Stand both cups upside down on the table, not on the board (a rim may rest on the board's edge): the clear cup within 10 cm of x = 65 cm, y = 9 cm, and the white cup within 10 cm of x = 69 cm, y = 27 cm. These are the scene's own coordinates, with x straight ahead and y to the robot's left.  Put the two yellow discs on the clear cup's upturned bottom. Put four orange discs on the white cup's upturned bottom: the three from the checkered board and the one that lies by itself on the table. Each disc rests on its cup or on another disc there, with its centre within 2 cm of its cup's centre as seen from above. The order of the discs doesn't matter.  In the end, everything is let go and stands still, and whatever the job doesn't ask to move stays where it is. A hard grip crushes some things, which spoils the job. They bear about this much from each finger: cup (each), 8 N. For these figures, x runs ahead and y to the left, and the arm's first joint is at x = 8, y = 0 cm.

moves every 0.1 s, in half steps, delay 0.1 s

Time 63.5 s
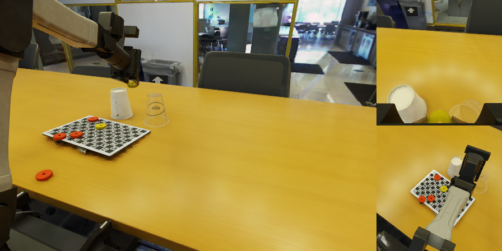C527 R456558440513549586598504482035

R587508507470516502500
R567522502476514502500
R552536497478510501500
R527556490480506502500
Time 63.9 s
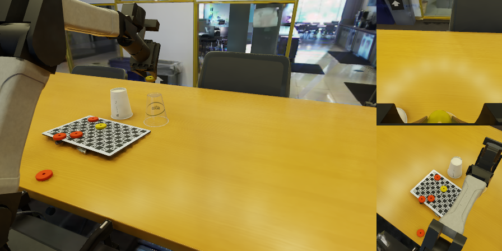C527 R469555445520555581597503474035

R513564492485504501500
R504554489487502500500
R502548488490502499500
R501538490490500499500
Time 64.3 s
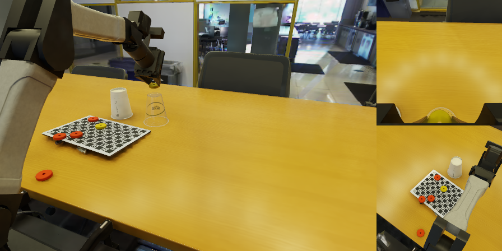C527 R471562444520561577596503472035

R498528493492500499500
R499518497494500498500
R499518497494500498500
R499518496494500498500
R499518496494500498500
R499518496494500498500
R499518497494500498500
R499518496
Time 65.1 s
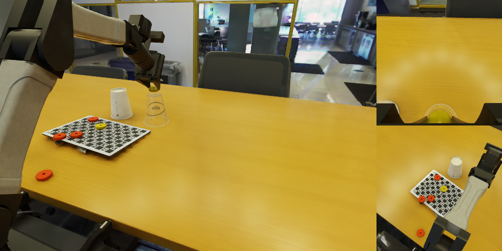C527 R471564443520562576596503472035

R499516496
R499510496
R501504498
hold
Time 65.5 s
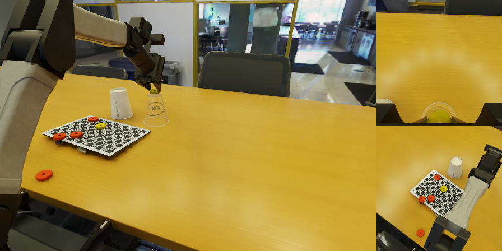C527 R472566443521563575596502471035

hold
R498500499500500500515
R498500499500500500515
R498500499500500500509
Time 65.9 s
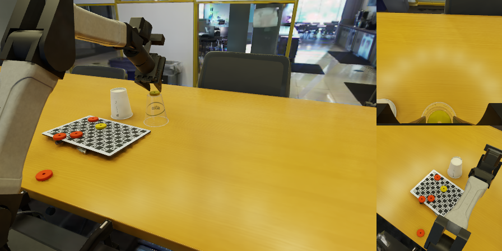C527 R472566443521563574596502472047

hold
hold
hold
hold
